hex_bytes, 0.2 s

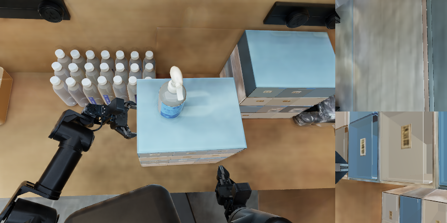R 264 828 83, -6 49 87, 100 0 7, 0. L -44 832 275, 86 50 5, 6 0 -100, 107. Camera 944, 7 93 36, 100 -7 0

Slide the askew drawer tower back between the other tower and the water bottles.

7FD89A7F87C47F7823FFF8667ED8BF7D97F0810000
